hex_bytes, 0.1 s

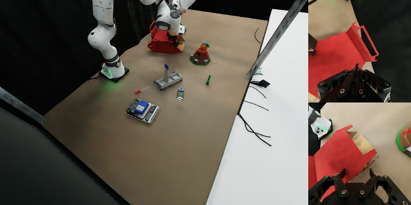R 136 661 1204, 5 87 49, 58 38 -72, 86. L 88 553 1367, -60 73 32, -41 -63 66, 0. Camera 771, -5 80 60, 100 6 0

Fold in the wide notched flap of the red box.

8008008008008008000C97847B17BA83F7E08EAFF5
